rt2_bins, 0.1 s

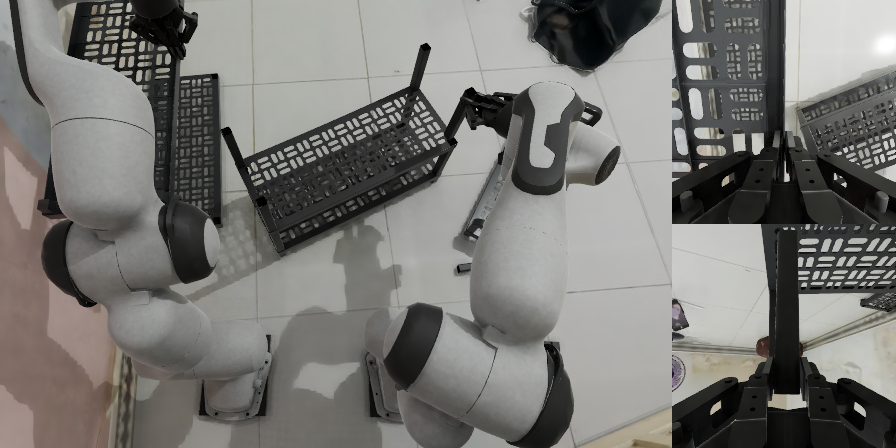R 525 -339 428, 75 45 -49, -50 87 2, 21. L 561 279 531, -1 0 -100, 9 -100 0, 4. Camera -50 -39 1190, 35 0 -94, 1 -100 1

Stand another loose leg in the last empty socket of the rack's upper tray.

0 128 128 126 128 127 128 255 128 128 128 128 128 128 255
